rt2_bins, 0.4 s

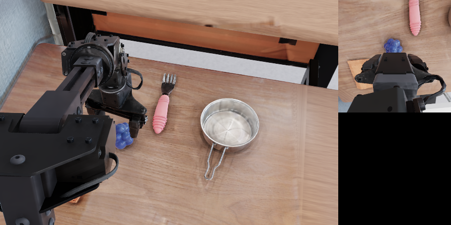R 351 70 63, -2 0 -100, -14 -99 1, 56. Camera -2 -98 628, 56 13 -82, 23 -97 0

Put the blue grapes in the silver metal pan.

0 129 127 126 128 128 128 0
